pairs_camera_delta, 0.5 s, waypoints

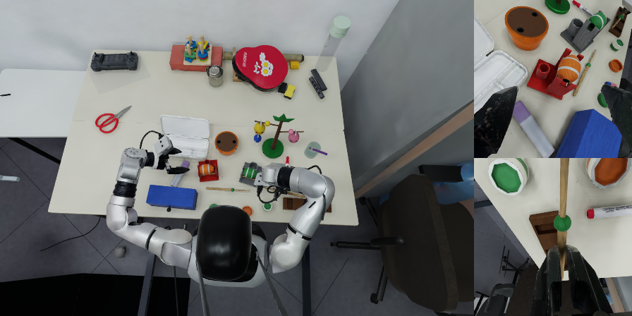R 174 122 936, 29 46 84, 26 -88 39, 7. L -193 9 909, 80 4 60, 39 71 -58, 83. Camera 1004, 0 -35 -94

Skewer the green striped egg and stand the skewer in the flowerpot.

R: position x=+22 y=-24 z=+2 rotation rx=+3.5 ry=+0.5 rz=+4.1 grip=-7 | L: rotation rx=-0.1 ry=+0.0 rz=+0.0
